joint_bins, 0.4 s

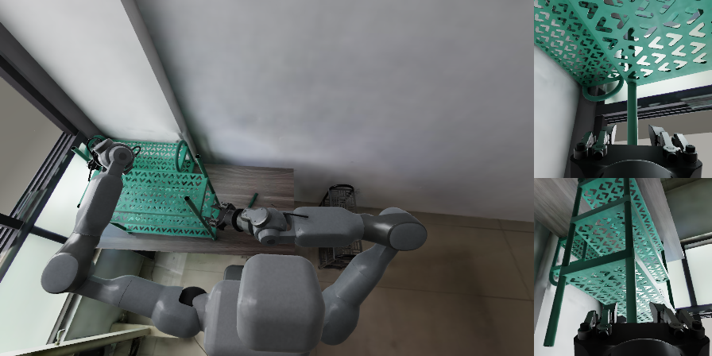R joints 71 61 -61 121 -29 31 -34, 316 204 572, 34 73 -60, -91 42 0, 46. L joints -84 -23 101 -81 37 -21 86, 513 698 577, 31 72 -62, -92 40 0, 46. Camera 25 -3 1383, 48 0 -88, 4 -100 2

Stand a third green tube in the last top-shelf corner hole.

done
